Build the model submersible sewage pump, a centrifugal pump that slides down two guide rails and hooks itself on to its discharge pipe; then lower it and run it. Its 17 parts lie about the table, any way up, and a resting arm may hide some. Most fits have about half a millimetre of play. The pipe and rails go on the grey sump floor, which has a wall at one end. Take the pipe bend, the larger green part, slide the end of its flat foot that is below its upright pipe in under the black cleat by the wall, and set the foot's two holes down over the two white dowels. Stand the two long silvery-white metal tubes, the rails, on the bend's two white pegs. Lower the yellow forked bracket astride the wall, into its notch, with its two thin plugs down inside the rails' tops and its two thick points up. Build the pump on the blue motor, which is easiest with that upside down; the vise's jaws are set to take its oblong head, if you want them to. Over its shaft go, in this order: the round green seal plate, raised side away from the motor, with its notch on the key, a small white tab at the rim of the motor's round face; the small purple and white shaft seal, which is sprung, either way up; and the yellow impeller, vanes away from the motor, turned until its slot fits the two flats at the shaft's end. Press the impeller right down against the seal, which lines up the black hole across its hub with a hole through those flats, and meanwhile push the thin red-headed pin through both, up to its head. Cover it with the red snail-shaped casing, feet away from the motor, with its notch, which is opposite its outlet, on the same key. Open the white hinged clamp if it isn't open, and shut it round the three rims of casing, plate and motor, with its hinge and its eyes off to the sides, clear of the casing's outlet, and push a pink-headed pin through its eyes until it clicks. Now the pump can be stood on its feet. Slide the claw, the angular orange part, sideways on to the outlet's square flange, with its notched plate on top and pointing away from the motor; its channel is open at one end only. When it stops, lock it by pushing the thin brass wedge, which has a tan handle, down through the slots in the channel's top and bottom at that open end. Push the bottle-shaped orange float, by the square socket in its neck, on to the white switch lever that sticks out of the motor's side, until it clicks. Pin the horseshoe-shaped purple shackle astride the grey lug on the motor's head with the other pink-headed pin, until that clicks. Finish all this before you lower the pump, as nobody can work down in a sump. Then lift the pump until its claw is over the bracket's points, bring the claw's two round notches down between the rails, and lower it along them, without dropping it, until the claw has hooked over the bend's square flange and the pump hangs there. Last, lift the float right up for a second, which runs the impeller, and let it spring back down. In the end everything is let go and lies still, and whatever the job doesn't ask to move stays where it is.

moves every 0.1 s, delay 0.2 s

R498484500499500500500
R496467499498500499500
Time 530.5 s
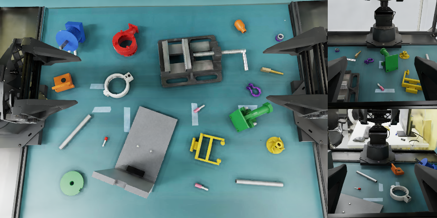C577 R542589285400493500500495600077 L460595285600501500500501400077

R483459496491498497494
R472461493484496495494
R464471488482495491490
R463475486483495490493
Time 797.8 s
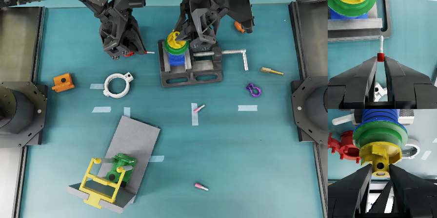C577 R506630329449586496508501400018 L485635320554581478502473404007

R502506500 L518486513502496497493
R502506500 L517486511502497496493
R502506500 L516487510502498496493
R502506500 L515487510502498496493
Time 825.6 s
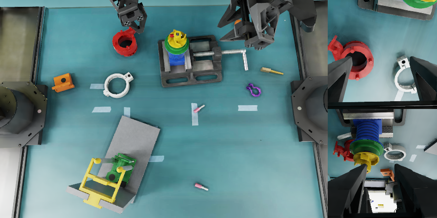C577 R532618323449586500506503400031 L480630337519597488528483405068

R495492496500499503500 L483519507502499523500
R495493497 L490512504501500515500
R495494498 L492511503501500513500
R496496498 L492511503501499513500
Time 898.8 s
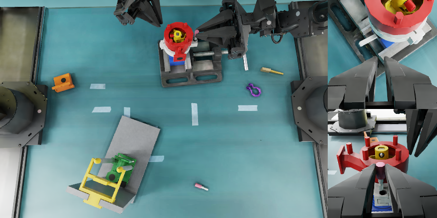C577 R518628329400501490490501600009 L495637341555576465450496414007

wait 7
R500501501
R500501502501500501491
hold
hold
hold
hold
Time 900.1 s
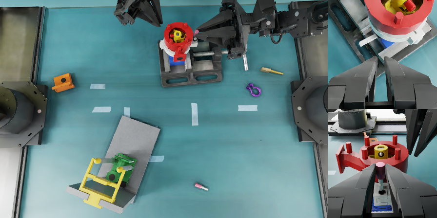C577 R518628330400500490490501600009 L495637341555576465450496414007

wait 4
R500502500
R500503500
R500503500
R500503500
R500504500500501500491
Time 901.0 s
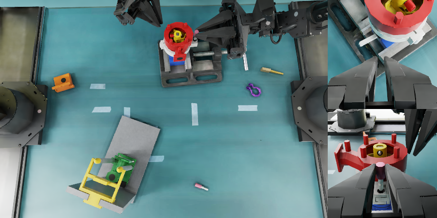C577 R518628330400500490490501600009 L495637341555576465450496414007

R500504500
R500503499
R500502498
R500501497
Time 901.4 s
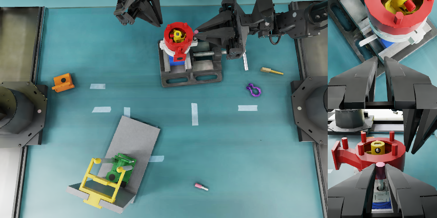C577 R518630331400500491491500600009 L495637341555576465450496414007

R500501497
R500501497
R501501498
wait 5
R500504499
R500507499
R500509500
R500510499
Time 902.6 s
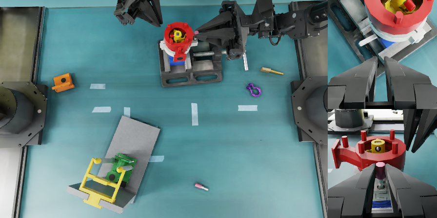C577 R519630330400500492492500600009 L495637341555576465450496414007

R500510499500500499491
R500510499
R500508499499500498491
R500505499
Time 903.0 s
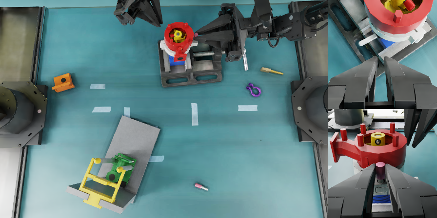C577 R519633330400500492492499600009 L495637341555576465450496414007

R500504499
R500504499
R500504499
R500503499
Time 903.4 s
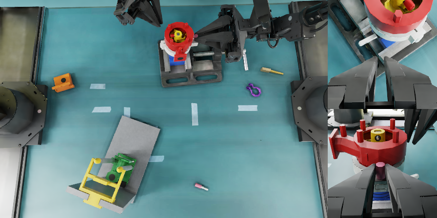C577 R519634330400501492492500600009 L495637341555576465450496414007

R500502499
R500502499
R500502499
R500502499
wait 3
R500501500500500500517
R500501499500500500517
R500501500500500500513
R499498500
R499498500
R500498501
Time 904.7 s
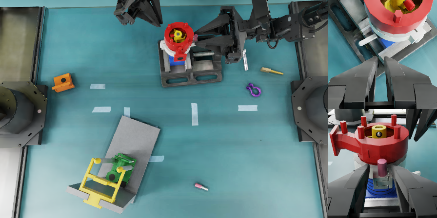C577 R519635330400502491491501600025 L495637341555576465450496414007

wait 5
R507498502
R513498502
R524495503
R533494504
R533487504500506502500
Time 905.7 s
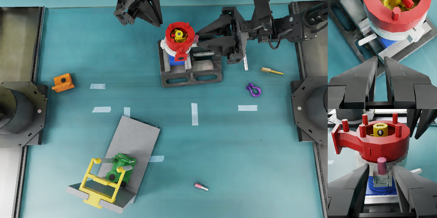C577 R521635330400502491491501600025 L495637341555576465450496414007

R529483501500511503500
R524482496501516504507
R523484494501520504507
R524485491502522503510
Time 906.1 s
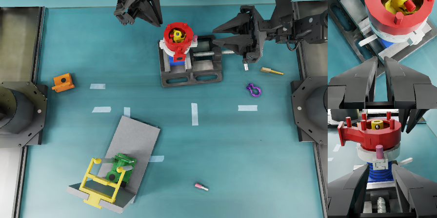C577 R532633330400501500500502600027 L495637341555576465450496414007

R525485487503522503507
R520484479505518503511
R514485473507515503508
R497488469508510502512
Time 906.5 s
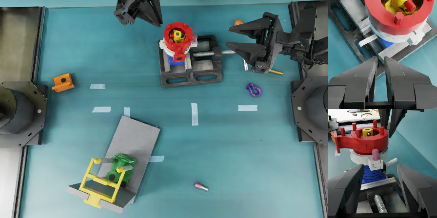C577 R540628326403498525525499597039 L495637341555576465450496414007

R483493470507507501509
R473500476506509499513
R467504481506512498509
R465509488505517497511
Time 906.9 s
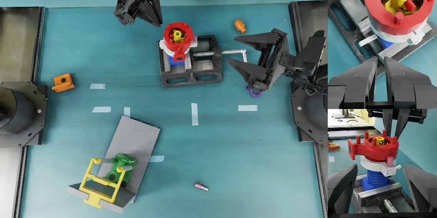C577 R538624315407494536537490593054 L495637341555576465450496414007

R466512492504520497507
R470515497502522498508
R474516500501522498505
R478514503499523499500
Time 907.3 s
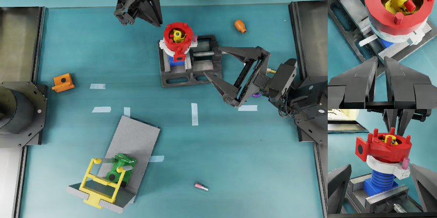C577 R528628310414495550550482585067 L495637341555576465450496414007

R481514503497523500500
R482513503495522502500
R483512503495522502500
R484511503494521503500
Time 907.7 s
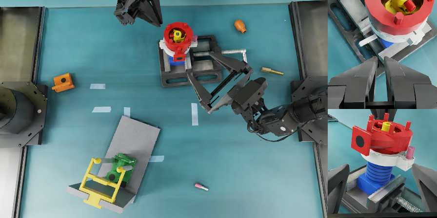C577 R519635311433499574573481565071 L495637341555576465450496414007

R485510502492521504500
R485509502491520504500
R486508502490519505500
R486508502489519505500
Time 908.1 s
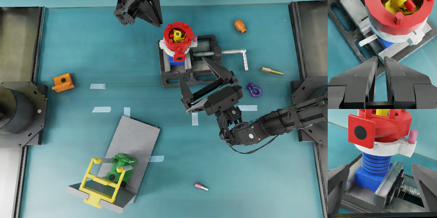C577 R515640313455505589588486545071 L495637341555576465450496414007

R486507504489519506500
R487506506488518506500
R488504508488517506500
R491501507492512505500
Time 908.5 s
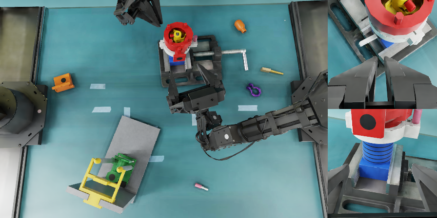C577 R511645313476517596597494525071 L495637341555576465450496414007

R492499508496506503500
R492497508499503503500
R492497510
R493496511
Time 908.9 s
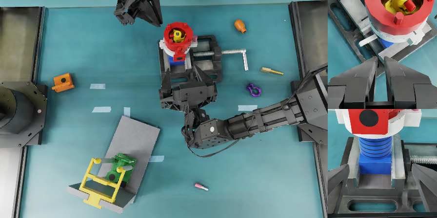C577 R510648315488525596599498513071 L495637341555576465450496414007

R492496511
R492495510500501502500
R493493507
R493493505
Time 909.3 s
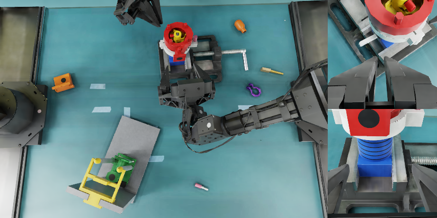C577 R509649317489526596599498511071 L495637341555576465450496414007

R494493503
R494493503
R494493503
R494493503
R495494503
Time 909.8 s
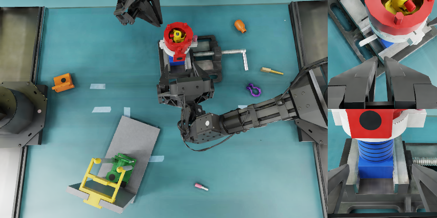C577 R509649318490526596599499511071 L495637341555576465450496414007

R497495503
R499496501
R499497500
R499497500
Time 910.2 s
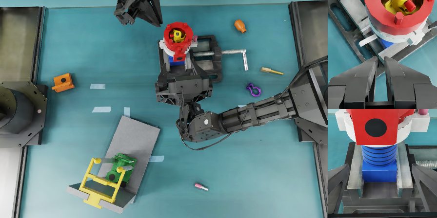C577 R508648319490526596599500511071 L495637341555576465450496414007

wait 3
R499500505
R498501510500501500500
R498503515
R498504517
R499506512
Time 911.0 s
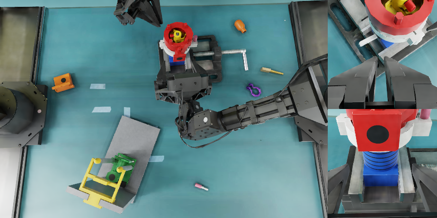C577 R507647321490525596599500510071 L495637341555576465450496414007

R499506510
R499507508
R499508509
R500509508
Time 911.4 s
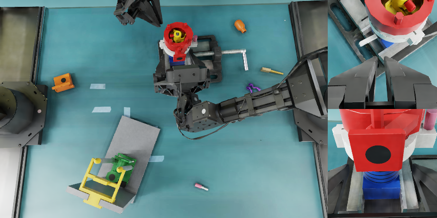C577 R506647325490525596600501510071 L495637341555576465450496414007

R500509508
R500509508
R500509508
R500507506
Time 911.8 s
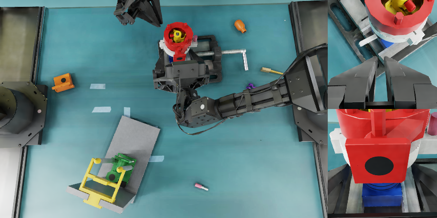C577 R506648328490525596600501510071 L495637341555576465450496414007

R500507503
R500506501
R501507500
R501507500
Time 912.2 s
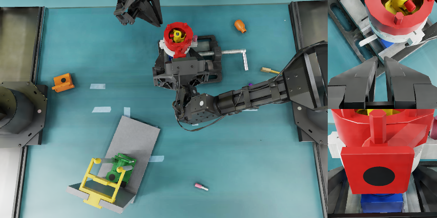C577 R506649330490525596600500510071 L495637341555576465450496414007

R501506499
R500504500
R500503500
R500502500
hold
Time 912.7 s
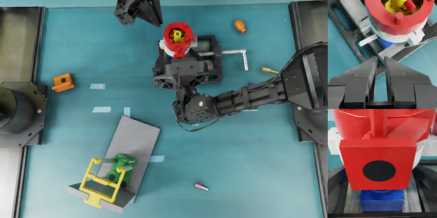C577 R506650330490525596599500510071 L495637341555576465450496414007

hold
hold
R500500500500501500464
R500500500500501500464
R501500500500501500477
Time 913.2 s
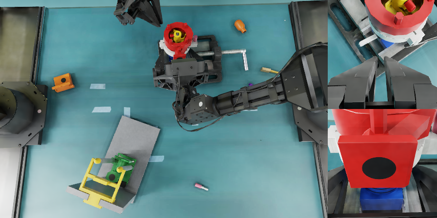C577 R506650330490526596599500510065 L495637341555576465450496414007

R500500500500500500489
R500500500500500500489
R500500500500500500489
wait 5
L497488499499497501500
L495476497498494502500
L495468490496488504516
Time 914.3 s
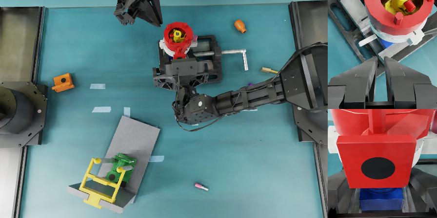C577 R506650330491525596600500509048 L495637341555576465450496414007

L496466485495484505516
L498469479495482506524
L500471476494482507516
L500472476494483507523
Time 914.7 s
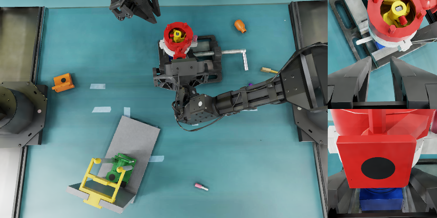C577 R506650330491525596600500509048 L493627338556577470466488407024

L499474477494482507516
L499474477495482506524
L499473476495482506517
L499474476495483506519
